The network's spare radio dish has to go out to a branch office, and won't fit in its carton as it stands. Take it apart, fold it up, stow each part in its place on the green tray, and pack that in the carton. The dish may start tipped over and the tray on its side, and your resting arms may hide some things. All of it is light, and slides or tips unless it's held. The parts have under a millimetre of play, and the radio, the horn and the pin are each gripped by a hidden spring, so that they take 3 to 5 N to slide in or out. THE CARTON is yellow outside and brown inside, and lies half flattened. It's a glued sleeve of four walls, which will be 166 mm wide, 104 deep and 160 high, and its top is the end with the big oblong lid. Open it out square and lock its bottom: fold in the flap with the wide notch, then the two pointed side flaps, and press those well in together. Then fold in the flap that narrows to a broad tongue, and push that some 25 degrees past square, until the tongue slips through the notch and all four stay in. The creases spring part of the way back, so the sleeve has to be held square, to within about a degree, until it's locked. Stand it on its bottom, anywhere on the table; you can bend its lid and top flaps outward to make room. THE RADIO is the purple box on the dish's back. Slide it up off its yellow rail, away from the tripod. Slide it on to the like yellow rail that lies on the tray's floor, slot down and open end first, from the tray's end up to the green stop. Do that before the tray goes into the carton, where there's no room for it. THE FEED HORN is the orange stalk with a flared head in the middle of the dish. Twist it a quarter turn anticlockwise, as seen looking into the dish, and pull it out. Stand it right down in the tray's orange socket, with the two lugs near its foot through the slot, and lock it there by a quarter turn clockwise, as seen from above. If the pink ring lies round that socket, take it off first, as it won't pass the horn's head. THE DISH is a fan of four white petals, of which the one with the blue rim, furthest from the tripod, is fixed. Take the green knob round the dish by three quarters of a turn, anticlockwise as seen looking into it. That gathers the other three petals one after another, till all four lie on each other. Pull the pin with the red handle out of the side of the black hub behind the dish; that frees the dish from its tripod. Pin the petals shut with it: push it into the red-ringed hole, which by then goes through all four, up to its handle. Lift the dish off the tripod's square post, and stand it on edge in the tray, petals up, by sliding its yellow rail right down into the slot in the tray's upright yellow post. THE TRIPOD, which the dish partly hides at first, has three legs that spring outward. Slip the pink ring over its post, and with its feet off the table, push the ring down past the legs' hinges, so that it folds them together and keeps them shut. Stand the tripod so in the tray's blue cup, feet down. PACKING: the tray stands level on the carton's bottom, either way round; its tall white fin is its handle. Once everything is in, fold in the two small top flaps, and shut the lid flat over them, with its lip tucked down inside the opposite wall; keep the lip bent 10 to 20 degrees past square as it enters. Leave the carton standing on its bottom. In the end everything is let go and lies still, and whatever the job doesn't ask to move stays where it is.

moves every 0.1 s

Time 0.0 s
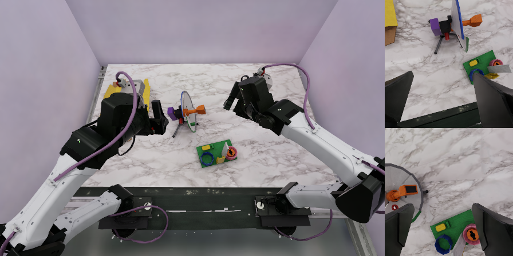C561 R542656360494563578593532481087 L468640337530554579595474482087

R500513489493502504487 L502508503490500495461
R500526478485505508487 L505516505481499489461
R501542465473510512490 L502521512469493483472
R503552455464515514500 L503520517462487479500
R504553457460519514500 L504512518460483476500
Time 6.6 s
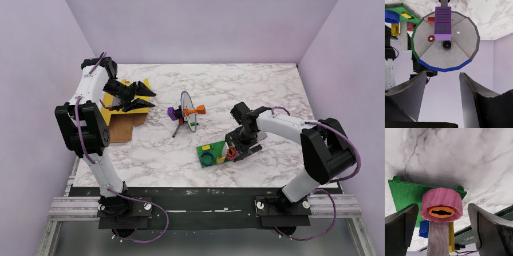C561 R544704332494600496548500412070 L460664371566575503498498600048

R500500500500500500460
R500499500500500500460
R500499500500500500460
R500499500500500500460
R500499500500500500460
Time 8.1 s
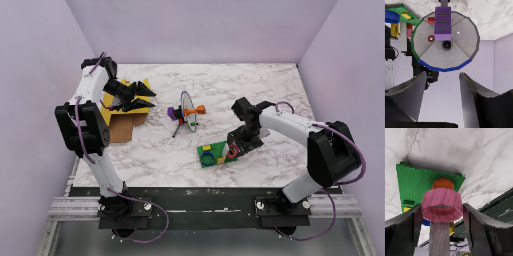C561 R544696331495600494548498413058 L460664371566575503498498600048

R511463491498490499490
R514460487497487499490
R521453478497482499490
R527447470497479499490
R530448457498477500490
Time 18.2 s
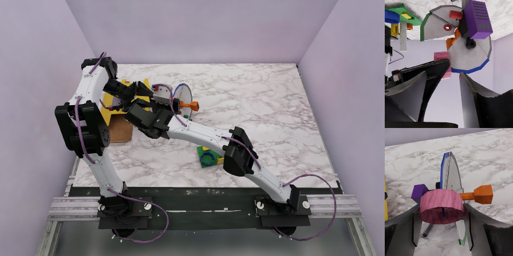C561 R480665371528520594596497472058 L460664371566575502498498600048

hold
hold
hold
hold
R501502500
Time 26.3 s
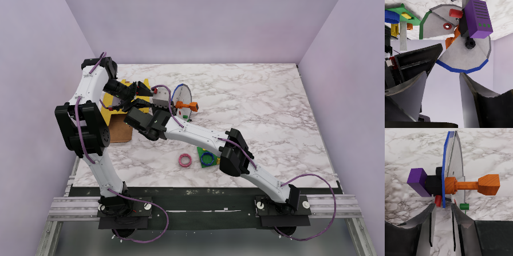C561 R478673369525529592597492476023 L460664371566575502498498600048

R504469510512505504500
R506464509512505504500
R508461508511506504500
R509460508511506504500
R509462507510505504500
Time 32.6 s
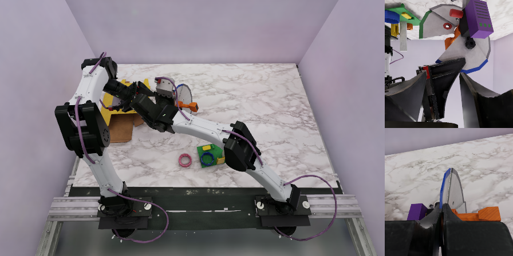C561 R482666382530517594595497470003 L460664371566575502498498600048

R499502500
R499502500
R499502500
R499502500
R499502499
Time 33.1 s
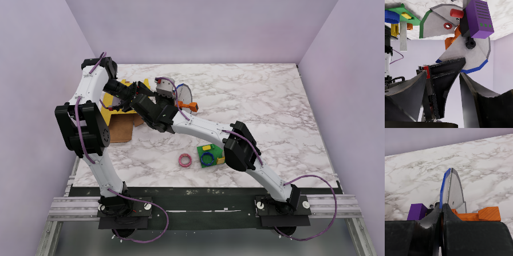C561 R482666382530516594595497470003 L460664371566575502498498600048

R499502499
R499502499
R499502500
R499502500
R498502499
R500494501501497503497 L513504500500504500500
R502486504502496505497 L526509500501507500500
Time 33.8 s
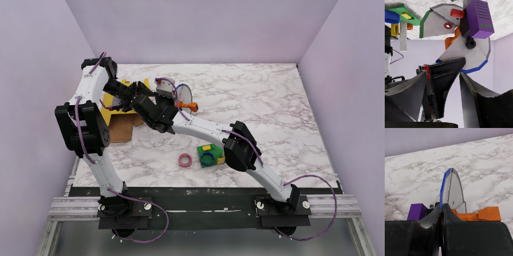C561 R482666381530516594595498470003 L461665371566575502499499600048

R512485503502495506497 L539514500500512501500
R521484503502495504497 L548518500500516501500
R529484503502496504497 L549519501500517500500
R521484504502496504497 L538513502501514500500
R527488500501498501497 L532509503503512500500
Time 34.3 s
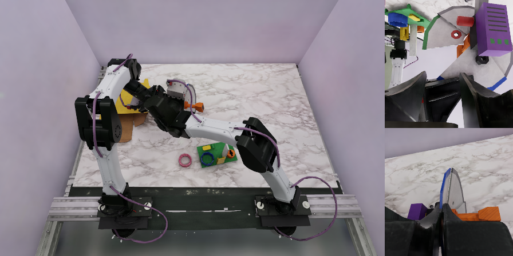C561 R489665380524516596597503475003 L477671370565575488517502599048

R535491496500499498497 L529506504503511500500
R541493492499500496497 L530507503503511500500
R545495486498500493497 L530508500502510500500
R541496481498499493497 L525508497501508500500
R535496478498499494497 L517505499501505500500
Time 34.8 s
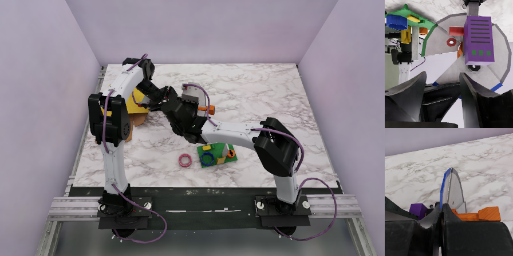C561 R502665375523516596597503477003 L486674370563575482527501596048

R525496476498499494497 L511501502502503500500
R515496476498499495497 L507500503502502500500
R510495476499499496497 L506499503502502500500
R509495477499499496497 L505499503
R508495482500500497497 L505500502
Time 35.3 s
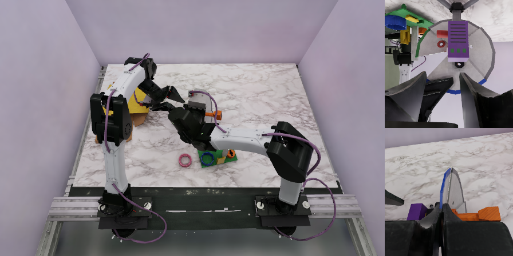C561 R507666369521516596598499479003 L487675371563575482528500596048

R506495485 L505500500
R505495486 L504500500
R504496485 L502500500
R504496486
R503499488
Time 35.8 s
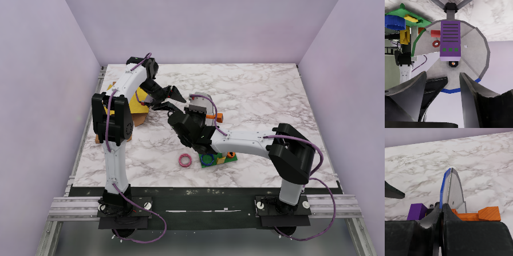C561 R508666366523515596597499477003 L489674371563575481530499596048

R503502490
R503503492
R503503493
R502503493499499497497
R502503494499499497497
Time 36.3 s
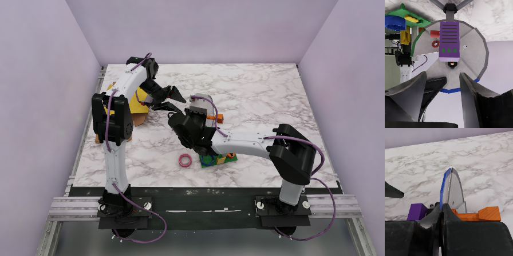C561 R509666365523514596597500477003 L489674371563576481530499595048

R502503494499499497497
R501503495498498497497
R501503495498498497497
R501503496498499497497
R500503497498499497497
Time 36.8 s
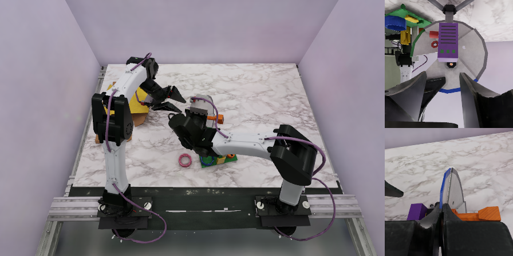C561 R509666364523514596597500477003 L489675371563576481530499595048

R500503498498499497497
R500502498
R500502499
R500502499
R500502500
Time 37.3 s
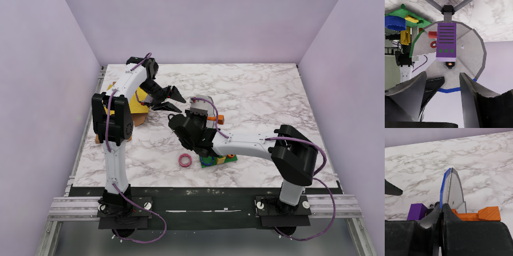C561 R509666364523515596597499477003 L489675371563576481530499595048

R500502500
hold
hold
hold
hold
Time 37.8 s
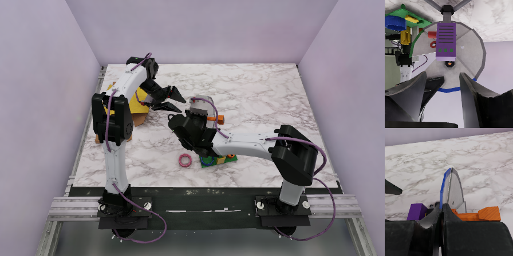C561 R509666364523515596597498477003 L489675371563576481530499595048

hold
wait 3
L506505500501499500500
L513510500502498500500
L516516499
L520514498
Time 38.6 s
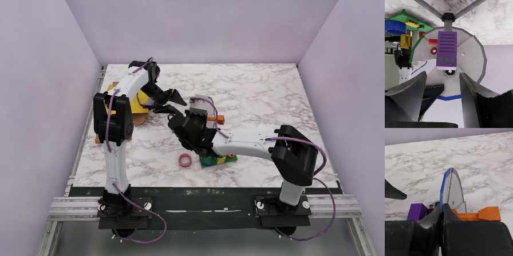C561 R509666364522515596597497478003 L490680370562576480529501596048

L519508500504499500500
L517503502504498499500
L512500503504498499500
L510499502504498499500
L511498501504499499500
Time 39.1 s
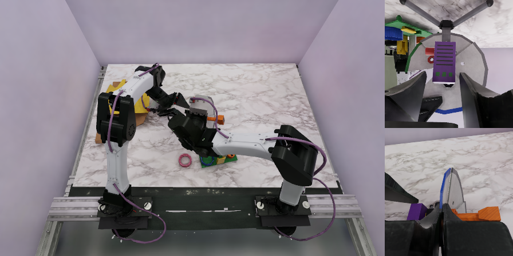C561 R509666364522515596597497478003 L494684370562576481529501596048

L512499500503499499500
L513498499503499499500
L511498499503499499500
L509496500
L507494501503499499500
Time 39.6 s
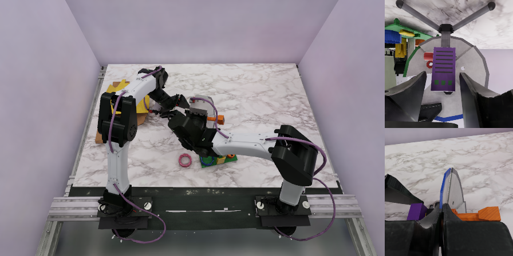C561 R509666364522515596597497478003 L496686369562576481529500596048

L506492501503499499500
L506492500
L506492500
L505492500
L505492500
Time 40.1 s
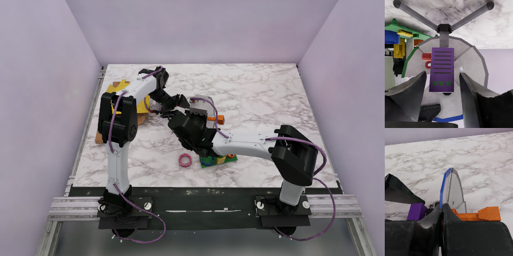C561 R509666364522515596597497478003 L496686369562576482529500596048

L503492500
L501493501
L500496501
hold
hold
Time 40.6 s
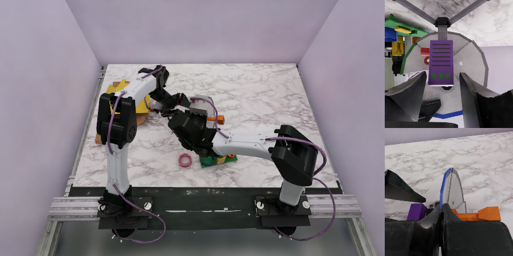C561 R509666364522515596597497478003 L497684369563576484528497596048

hold
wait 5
L500501500500500500460
L500501500500500500460
L500501500500500500463
L500501500500500500469
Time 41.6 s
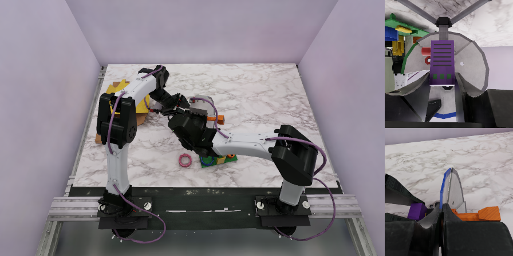C561 R509666364523515596597497478003 L497684369563576483528498596032

L500501500500500500468
L500501500500500500468
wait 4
R501506502
R502511502
R503515502
R504519501
R504520501 L498500501
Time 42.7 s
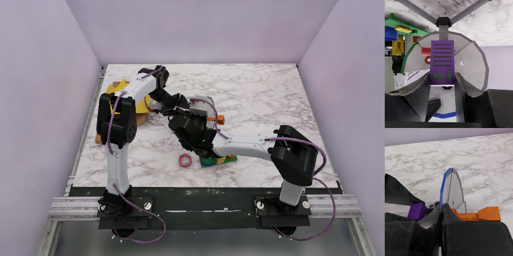C561 R509666363523514596597497478003 L497684369563576483528498596032

R503521501 L497500502
R502520502 L497497501
R502519502 L496496501
R502519502 L495492502
R502520502 L494489503
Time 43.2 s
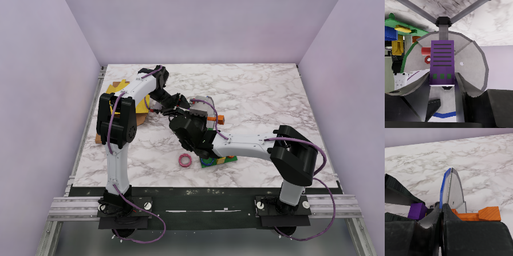C561 R509666363522513597597498478003 L497684369563576483528498596032

R502520502 L493486503
R502520501 L493484502
R503520501 L494482502
R503520501 L494480502
R503520501 L493478502
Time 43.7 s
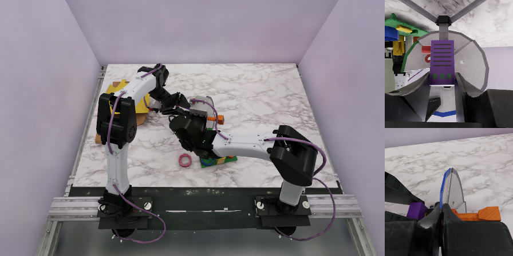C561 R509666363522513597597498478003 L497683369562577483528498596032

R503520501 L494478502
R504521501 L494480501
R504521501 L495482501
R504521501 L495484501
R503520501 L495484501
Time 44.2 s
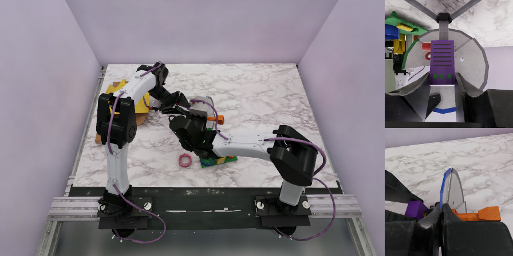C561 R509666363522513597597499478003 L496681370561577483529498596032

R504520501 L495484501
R504520501 L496485501
R504521501 L498490500
R504520501 L500497500
R504520501
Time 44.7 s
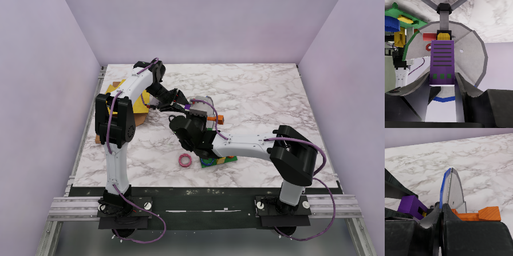C561 R509666363522513597598499478003 L495677370563576483528498596032

R504520501
R504520501
R504520501
R504521501
R504521501
R505521501 L499495501
R505521501 L496489501
R504519501 L494482502
R503517501 L493477502
R503517501 L494481501
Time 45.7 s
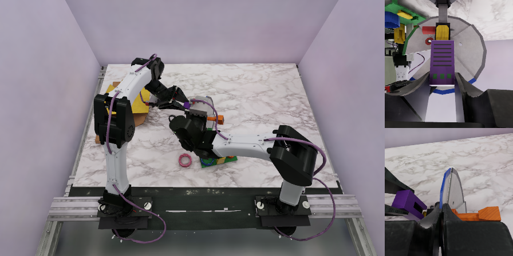C561 R509666363522513597598499478003 L494673371563576484528497596032

R502513500 L492482500
R501508500 L491484498
R500504500 L489482499
R500500500 L489483499
L491493498497500501490
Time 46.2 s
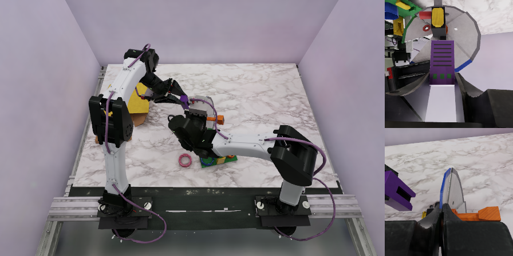C561 R509666363522514596598497478003 L490664373564576487528493596032

L495502496495500501490
R501500502 L498507496495501501490
R501500502 L500507497496501501490
R501500502 L501507498497501501490
L501507499497500501490
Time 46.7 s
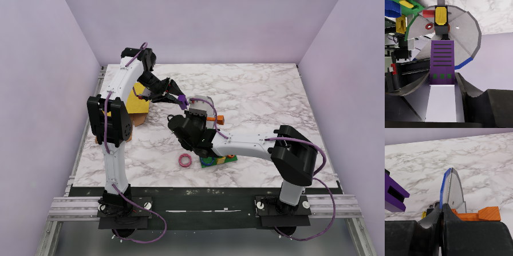C561 R509666363522515596597497478003 L489663372564576486527495596032

L501507500
L501507500
L501505500
L501502500
hold
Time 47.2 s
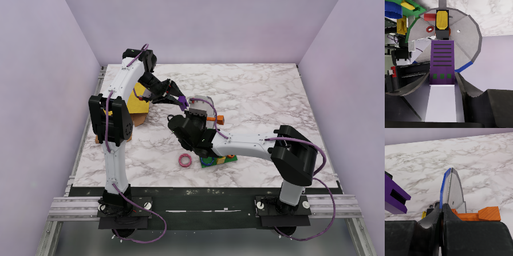C561 R509666363522515596597497478003 L489665372563576484527498596032

hold
R501500502
R501500501
hold
R502501500500500500520
R503502500500501500520
R503501495500502500518
R501490491503503504500
R497481488505504508500
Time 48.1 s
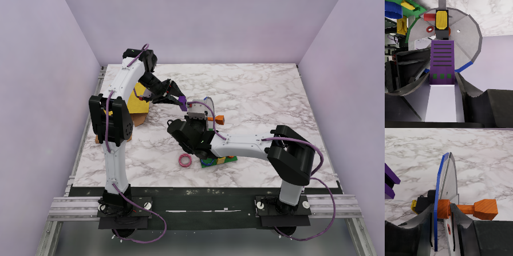C561 R511673360522520596597484481022 L489665372563576484528498596032

R495476486507504510500
R495472486508505512500
R494467488510506513500
R494464489511506514500
R494464489511506514500
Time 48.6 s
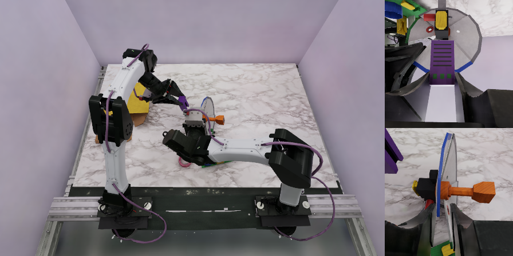C561 R509675353520523595597480484022 L489665372563576484527498596032

R495466490508505513500
R495467491505504512500
R495469491501502511500
R496474490497500510500
R498479483489497508500
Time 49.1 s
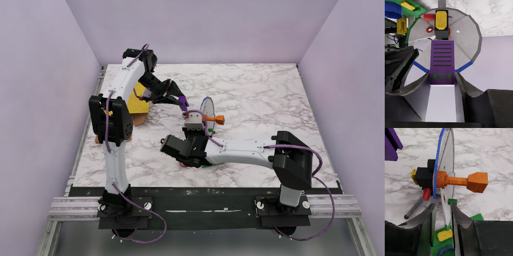C561 R510674347520529593596476487022 L489665372563576484527498596032

R499481478483494508500
R506478471474491509500
R513475466468489511500
R521469468467489515500
R528468472468490516500
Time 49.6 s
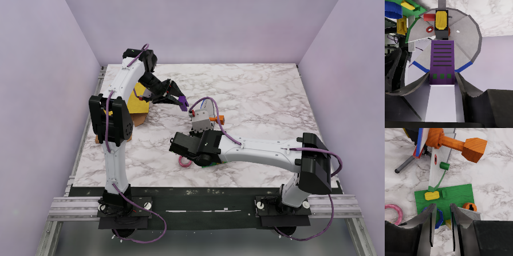C561 R517673334511564576596474508022 L489665372563576484527498596032

R538474479470492516500
R544482482471493515500
R538490483474492514500
R529492485477492514500
R510492491484492514500
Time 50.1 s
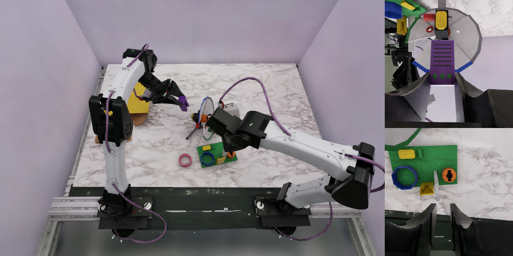C561 R537671326502589545597488520022 L489665372563576484527498596032

R497492497490493513500
R488490504498495512500
R486488508503497511500
R487486512507499510500
R488486514508501509500
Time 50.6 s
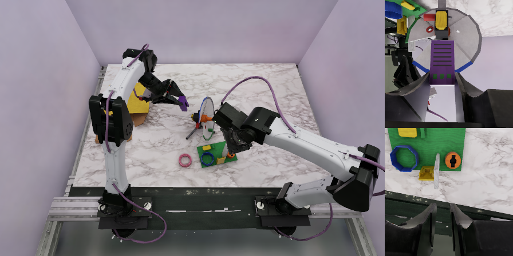C561 R538672322496595532596495527022 L489665372563576484527498596032

R489486515509502509500
R489486516509502509500
R489486516509502508500
R489487515509502508500
R490490512507501506500
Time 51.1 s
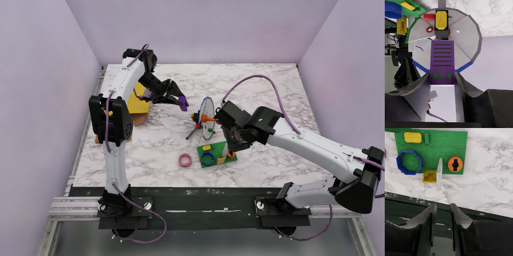C561 R537670324492593536597498526022 L489665372563576484527498596032

R493493510506501504500
R496495507504501502500
R498497505
R499498502
hold
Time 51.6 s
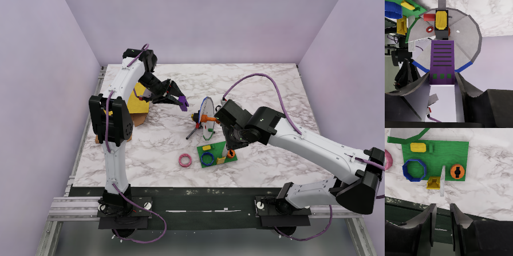C561 R535669326490591540597500525022 L489665372563576484527498596032

hold
hold
hold
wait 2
R498506499500502499500
R496512499501503499500
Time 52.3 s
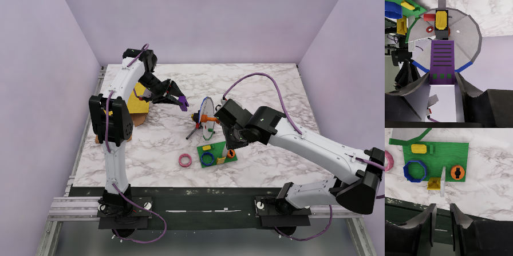C561 R535668326490591541597500524022 L489665372563576484527498596032

R496518503501504499500
R497524505
R499527506
R500527506
R499523505
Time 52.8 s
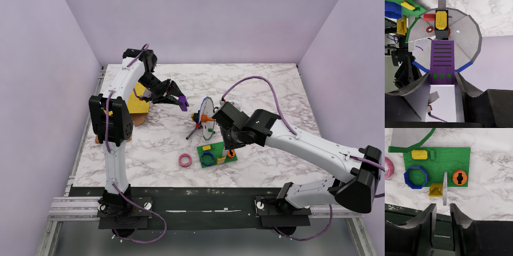C561 R534672328490590543597500522022 L489665372563576484527498596032

R501522505
R501521503
R502522503498500498500
R502523503498500497500
R502521502497499497500
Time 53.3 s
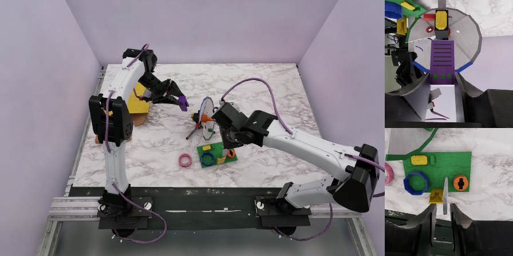C561 R533675330490589544598501521022 L489665372563576484527498596032

R502518500497499497500
R503515499497499497500
R503514497497499497500
R504514497497499497500
R504514497497499497500
